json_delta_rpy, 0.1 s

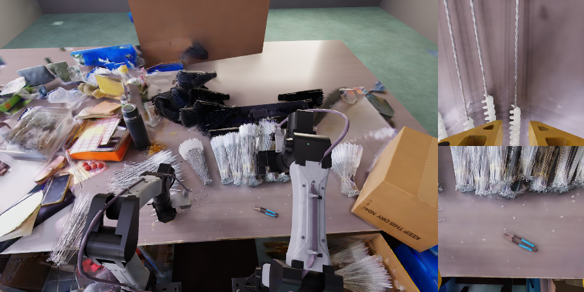R 274 -231 302, 48 2 -88, 0 -100 -2, 94. L 267 145 18, -1 1 -100, -94 -35 0, 16. Camera -119 -34 854, 66 -4 -75, -6 -100 0

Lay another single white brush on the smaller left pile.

{"left": {"position": {"x": 0.2, "y": 0.0, "z": -0.3}, "grip": 0.16}}
